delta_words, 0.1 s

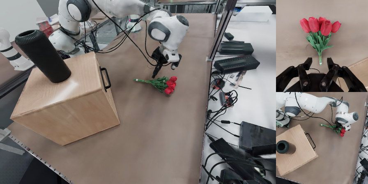R 56 532 633, -33 93 15, -42 0 -91, 56. Camera 652, -9 74 66, 99 12 0

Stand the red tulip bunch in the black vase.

R right 11 down 10 away 4 tipaway 1 ccw 1 open 1
